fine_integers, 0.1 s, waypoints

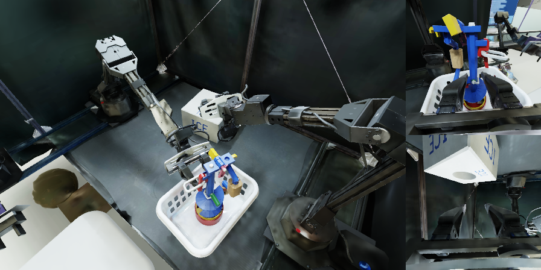R 138 -8 214, 45 78 -44, -88 47 -7, 46. L -129 -196 169, -35 -94 -7, -94 35 1, 34. Camera -345 -354 654, 54 42 -73, 62 -79 0
13778,-753,21350,-11047,17606,6085,4619,-12900,-19620,16910,9909,-14084,9119,3375

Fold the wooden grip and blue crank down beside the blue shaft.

13798,-792,21327,-11045,17619,6070,4698,-10800,-14726,17898,9919,-14023,9192,3430
